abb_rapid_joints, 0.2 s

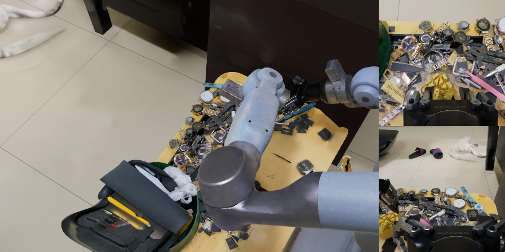R joints -88 81 29 115 6 -30 -6, 423 -187 132, 81 16 -57, 17 -98 -4, 103. L joints -4 -74 69 -84 -137 8 -70, 460 -19 75, 23 2 -97, 5 -100 -1, 48. Camera 181 600 1149, 31 -46 -83, -83 -56 0
T_ROB_R: MoveAbsJ [-88.1,81.3,29.3,115.2,6.3,-29.7,-5.5], vmax, fine, tool0;
T_ROB_R: g_MoveTo 103.4;
T_ROB_L: MoveAbsJ [-4.5,-74.4,68.6,-83.7,-137.4,7.6,-70.0], vmax, fine, tool0;
T_ROB_L: g_MoveTo 47.9;

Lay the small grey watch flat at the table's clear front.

T_ROB_L: MoveAbsJ [-5.2,-74.6,67.9,-79.8,-138.2,7.8,-68.9], vmax, fine, tool0;
T_ROB_L: g_MoveTo 48.1;
